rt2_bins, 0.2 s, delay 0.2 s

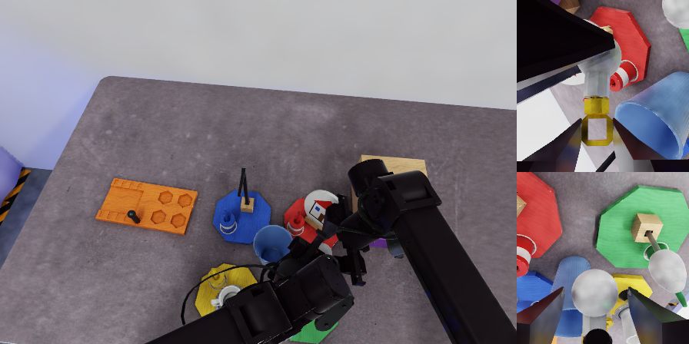R 366 -107 137, -12 38 -92, -99 -13 8, 54. L 357 -52 165, 73 -13 -67, -56 44 -70, 25. Camera 152 -4 782, 51 7 -86, 12 -99 -1

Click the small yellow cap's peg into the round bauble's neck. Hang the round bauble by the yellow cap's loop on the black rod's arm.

0 129 125 136 128 128 128 96 129 131 132 135 125 123 213
